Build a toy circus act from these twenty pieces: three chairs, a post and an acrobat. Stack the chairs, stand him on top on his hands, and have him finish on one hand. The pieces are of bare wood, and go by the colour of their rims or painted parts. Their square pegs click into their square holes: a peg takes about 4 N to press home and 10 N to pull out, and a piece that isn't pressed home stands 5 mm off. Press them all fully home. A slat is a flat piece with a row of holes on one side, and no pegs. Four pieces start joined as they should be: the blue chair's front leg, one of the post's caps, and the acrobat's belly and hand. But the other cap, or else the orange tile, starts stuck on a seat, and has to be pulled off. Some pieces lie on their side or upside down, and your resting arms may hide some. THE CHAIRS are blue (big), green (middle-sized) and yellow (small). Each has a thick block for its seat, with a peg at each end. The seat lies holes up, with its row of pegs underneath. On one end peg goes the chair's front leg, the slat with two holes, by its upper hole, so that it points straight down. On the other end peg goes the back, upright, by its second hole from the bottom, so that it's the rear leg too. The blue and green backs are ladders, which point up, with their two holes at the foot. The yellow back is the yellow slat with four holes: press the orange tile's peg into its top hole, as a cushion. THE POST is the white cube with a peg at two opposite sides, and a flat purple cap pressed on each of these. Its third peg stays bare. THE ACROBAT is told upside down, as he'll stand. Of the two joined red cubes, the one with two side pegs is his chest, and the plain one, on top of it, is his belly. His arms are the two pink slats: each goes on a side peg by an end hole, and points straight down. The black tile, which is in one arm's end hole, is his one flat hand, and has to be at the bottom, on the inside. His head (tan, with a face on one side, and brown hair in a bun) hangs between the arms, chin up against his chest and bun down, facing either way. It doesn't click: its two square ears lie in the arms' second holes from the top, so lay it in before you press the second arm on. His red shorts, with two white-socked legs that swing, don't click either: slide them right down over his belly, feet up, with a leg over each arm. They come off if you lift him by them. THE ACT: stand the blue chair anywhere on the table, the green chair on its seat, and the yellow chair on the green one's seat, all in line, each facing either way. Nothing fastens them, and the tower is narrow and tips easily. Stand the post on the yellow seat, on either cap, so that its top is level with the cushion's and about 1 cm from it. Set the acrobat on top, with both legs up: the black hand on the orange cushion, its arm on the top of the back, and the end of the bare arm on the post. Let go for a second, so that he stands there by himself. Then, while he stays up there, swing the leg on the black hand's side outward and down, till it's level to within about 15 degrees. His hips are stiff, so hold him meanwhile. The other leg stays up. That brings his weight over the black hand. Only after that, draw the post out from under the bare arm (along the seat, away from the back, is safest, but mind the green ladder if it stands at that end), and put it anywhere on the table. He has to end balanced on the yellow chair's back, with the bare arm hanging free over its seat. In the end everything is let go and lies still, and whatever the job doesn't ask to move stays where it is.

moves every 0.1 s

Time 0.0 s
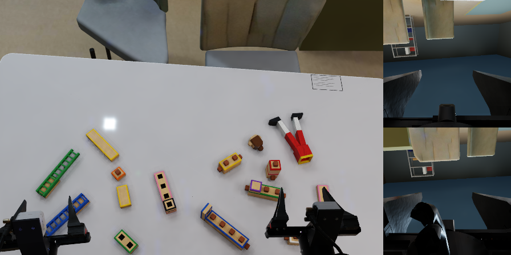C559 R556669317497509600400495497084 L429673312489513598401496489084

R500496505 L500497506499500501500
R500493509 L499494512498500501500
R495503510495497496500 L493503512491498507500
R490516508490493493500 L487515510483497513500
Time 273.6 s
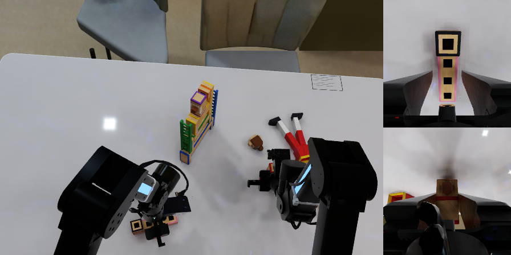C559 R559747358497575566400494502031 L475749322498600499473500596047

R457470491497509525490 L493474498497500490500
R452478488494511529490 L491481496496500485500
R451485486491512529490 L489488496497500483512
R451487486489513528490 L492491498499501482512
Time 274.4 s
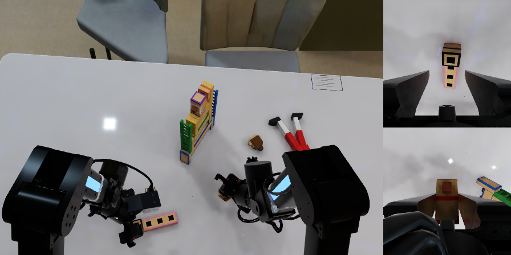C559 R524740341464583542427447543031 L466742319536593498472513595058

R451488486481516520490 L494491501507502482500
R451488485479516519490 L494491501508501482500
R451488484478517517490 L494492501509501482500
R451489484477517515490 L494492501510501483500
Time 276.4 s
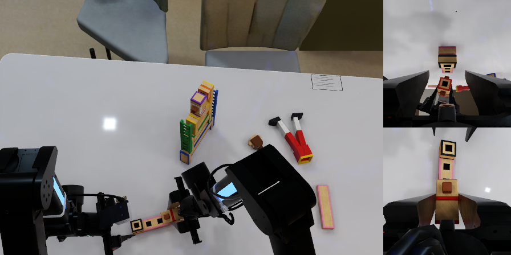C559 R487742324446584504472478593031 L461743319568571518474501597058

hold
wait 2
L503507500
L505513501
L505514501
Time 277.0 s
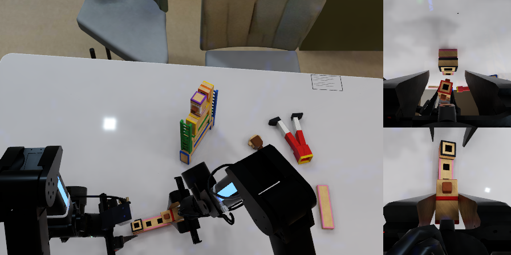C559 R487742324446584504472478593031 L462745319569570518475500597058

L504512502
L503511502
L502510501
L501509500
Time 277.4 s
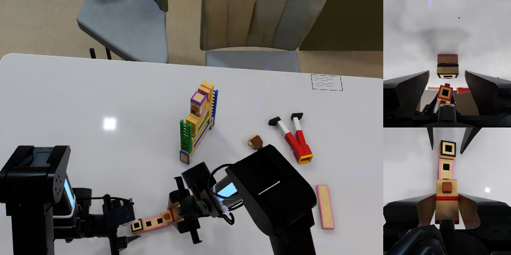C559 R487742324446584504472478593031 L464749319569570518475500597058

L500507500
L500507500
L500509501499499501500
L500509500
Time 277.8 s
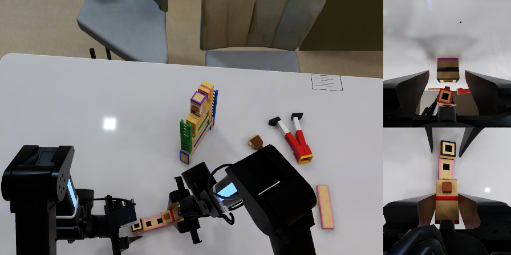C559 R487742324446584504472478593031 L465751319570569518475501597058

L499506500499499501460
L499504500500499502460
L498503500500499502460
L498503499500499502469
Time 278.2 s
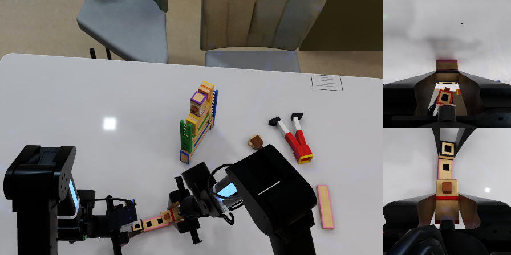C559 R487742324446584504472478593031 L465751319570569518474501597031

L498503499499499502469
L498503500499500501469
L498503500
L498503499
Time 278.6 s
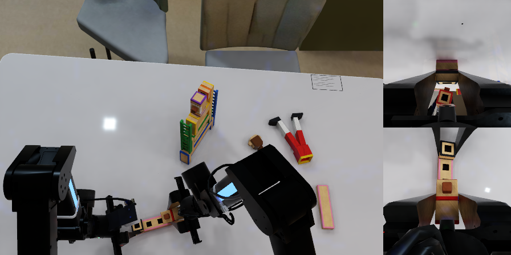C559 R487742324446584504472478593031 L465751319570569518474502597031

L498503500
L498503500
L498503500
L498502500
